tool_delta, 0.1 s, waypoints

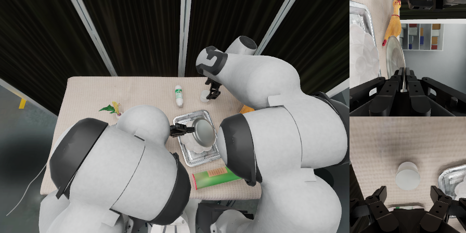R 170 805 477, -25 97 0, 0 0 -100, 75. L 75 766 258, 99 12 10, 12 -99 1, 4. Camera 893, 1 92 39, 100 -1 0

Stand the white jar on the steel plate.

R507499522501501500501 L502487496499501500496
